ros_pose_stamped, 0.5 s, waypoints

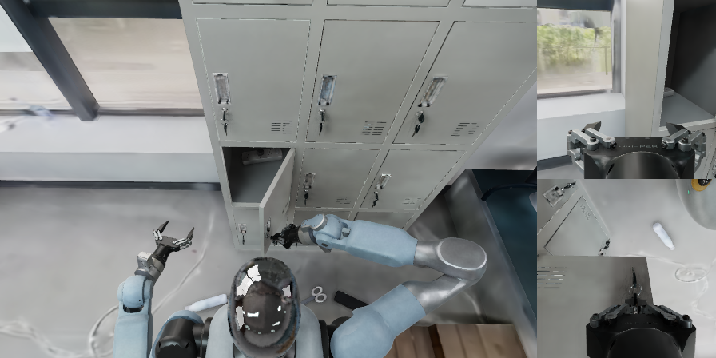R 383 -18 663, 24 60 -77, -92 39 1, 6. L 418 330 708, 93 -25 -28, -26 -97 0, 104. Camera -101 -7 1778, 56 1 -83, 2 -100 0
right_pose: {position: {x: 0.3834, y: -0.0181, z: 0.6632}, orientation: {x: -0.519, y: 0.783, z: 0.194, w: 0.281}}
right_gripper: {position: 0.0059}
left_pose: {position: {x: 0.4176, y: 0.3303, z: 0.7075}, orientation: {x: 0.795, y: -0.103, z: 0.593, w: 0.078}}
left_gripper: {position: 0.1036}

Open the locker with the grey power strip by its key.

right_pose: {position: {x: 0.3815, y: -0.0420, z: 0.6642}, orientation: {x: -0.553, y: 0.760, z: 0.202, w: 0.276}}
right_gripper: {position: 0.0000}
